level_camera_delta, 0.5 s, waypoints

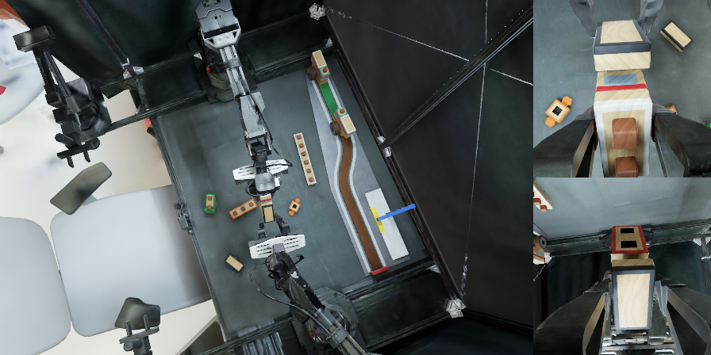R 15 1107 102, -20 66 72, -97 -5 -23, 31. L 0 1123 168, 11 74 -66, -97 -6 -22, 31. Camera 1349, 1 98 20, 100 -1 0

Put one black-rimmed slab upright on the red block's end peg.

R500505506500499500469 L501494497498500500469
